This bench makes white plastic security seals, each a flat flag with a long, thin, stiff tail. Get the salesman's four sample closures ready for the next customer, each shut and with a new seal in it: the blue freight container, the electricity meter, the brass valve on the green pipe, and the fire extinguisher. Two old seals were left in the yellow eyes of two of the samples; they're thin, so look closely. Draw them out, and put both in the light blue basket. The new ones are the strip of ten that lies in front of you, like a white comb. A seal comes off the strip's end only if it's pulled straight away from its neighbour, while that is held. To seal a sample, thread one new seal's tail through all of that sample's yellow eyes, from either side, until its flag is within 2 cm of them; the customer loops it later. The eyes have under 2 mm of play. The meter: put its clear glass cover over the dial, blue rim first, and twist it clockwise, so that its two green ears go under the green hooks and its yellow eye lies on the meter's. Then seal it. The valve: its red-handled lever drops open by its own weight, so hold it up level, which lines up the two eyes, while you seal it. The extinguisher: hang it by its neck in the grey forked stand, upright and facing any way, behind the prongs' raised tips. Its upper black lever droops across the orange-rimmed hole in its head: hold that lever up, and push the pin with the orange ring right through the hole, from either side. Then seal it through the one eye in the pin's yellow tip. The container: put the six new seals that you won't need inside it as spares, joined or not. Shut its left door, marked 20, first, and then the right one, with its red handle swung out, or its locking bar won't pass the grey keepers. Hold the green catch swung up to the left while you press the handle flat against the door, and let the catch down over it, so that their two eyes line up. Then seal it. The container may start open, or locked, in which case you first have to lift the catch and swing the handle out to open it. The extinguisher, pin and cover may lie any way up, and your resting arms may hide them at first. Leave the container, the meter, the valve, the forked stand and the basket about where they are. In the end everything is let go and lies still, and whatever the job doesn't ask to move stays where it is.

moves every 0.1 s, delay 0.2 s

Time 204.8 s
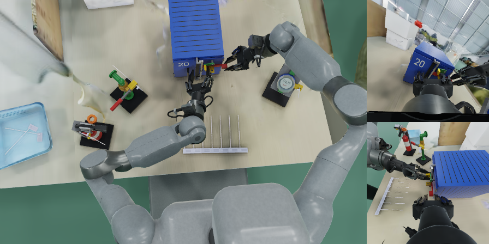C578 R543839376446584497494500600017e620733305 L519838376510534594588453508067e429804269

R498498501500500500494
R498498501500500501494
R498497501500500501504
R498497500 L498499501
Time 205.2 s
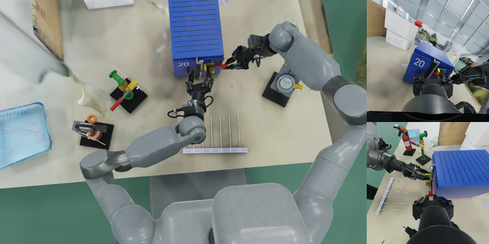C578 R543839376446584497494500600017e621733305 L519838376510534594588453508067e429804269

R498498500
R498498500
R498497501
R498497501
R498498501
R498498501
R498497501
R498497501
R498498500
R498498500
R498498501
R497497494500508501500
R496497488500516502500
R495497483500518503500
R495497483501518503500
